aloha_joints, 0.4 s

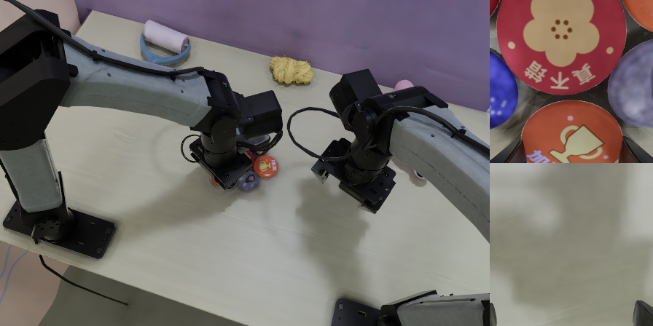R joints 35 85 59 -63 0 56, 201 -168 83, 1 1 -100, -35 -94 -1, 75. L joints -53 105 65 -50 0 -23, 188 56 18, 0 -1 -100, -50 -86 1, 49. Camera -101 -67 711, 42 11 -90, 30 -95 2
[-0.929, 1.828, 1.139, -0.872, 0.006, -0.403, 0.50, 0.607, 1.485, 1.030, -1.107, -0.007, 0.970, 0.76]

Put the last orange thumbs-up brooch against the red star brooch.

[-0.917, 1.829, 1.140, -0.873, 0.005, -0.401, 0.45, 0.607, 1.485, 1.030, -1.107, -0.007, 0.970, 0.77]
